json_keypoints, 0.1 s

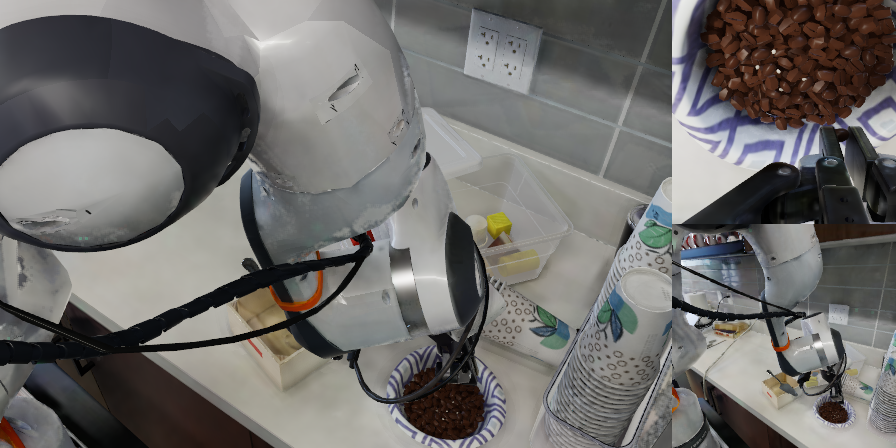R 443 -236 72, 15 -28 -95, 92 38 4, 9. Camera -32 -404 797, 56 45 -70, 63 -78 0
{"arm": {"points": [424.5, -203.1, 185.4, 429.3, -241.9, 71.1, 456.2, -230.9, 72.2]}}

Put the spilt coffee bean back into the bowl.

{"arm": {"points": [408.2, -199.0, 188.0, 407.4, -229.6, 71.5, 426.5, -224.0, 71.6]}}
